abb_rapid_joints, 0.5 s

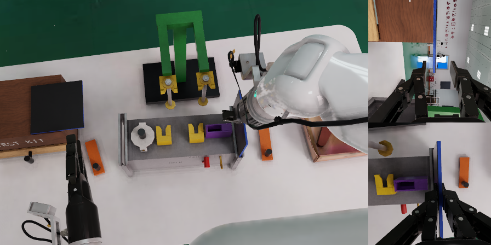R joints 124 -77 -97 64 -94 -77 143, 527 -127 221, 24 0 -97, -1 -100 0, 5. L joints -24 78 33 -57 -58 51 33, 521 272 160, 99 15 -7, 7 0 100, 36. Camera 253 27 980, 34 -3 -94, -8 -100 0
T_ROB_R: MoveAbsJ [124.2,-76.8,-97.0,64.0,-94.2,-76.8,142.6], vmax, fine, tool0;
T_ROB_R: g_MoveTo 5.1;
T_ROB_L: MoveAbsJ [-24.5,77.6,32.7,-56.6,-58.4,50.9,33.1], vmax, fine, tool0;
T_ROB_L: g_MoveTo 35.9;

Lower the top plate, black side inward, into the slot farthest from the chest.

T_ROB_R: MoveAbsJ [117.6,-77.2,-99.1,62.9,-98.4,-70.8,143.4], vmax, fine, tool0;
T_ROB_R: g_MoveTo 0.0;
